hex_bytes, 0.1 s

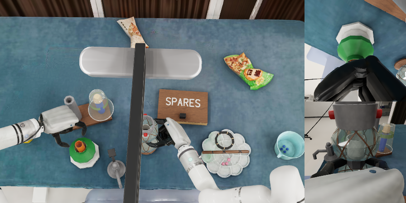R -21 1103 380, -97 26 -1, 0 2 100, 38, tips 1 98 122, -13 132 148, -18 70 92, -34 75 80, -51 77 69. L -252 1092 363, 32 87 -38, 77 0 64, 52, tips 0 91 127, 16 136 147, 20 69 88, 37 74 78, 53 77 69. Camera 1209, 0 91 42, 100 0 0

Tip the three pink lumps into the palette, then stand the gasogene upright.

7FB8067F97FC7F97FEC9D80080080080080080080080080080080080080080080080080080080080080073F800800800800800800800800800800800800800800800
